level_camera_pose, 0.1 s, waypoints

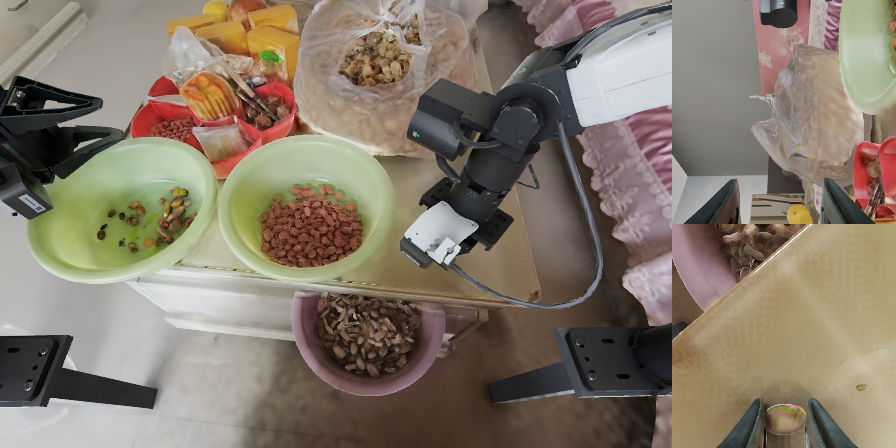R 157 422 222, -12 98 -16, -72 2 70, 21. L -261 252 290, 97 0 24, 0 100 -1, 40. Camera 437, 1 85 53, 100 -1 0
R539606305488598484428502570021 L435563323597500524500600499040

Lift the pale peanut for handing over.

R539605305487598485429502570017 L435563323597500525500600499041
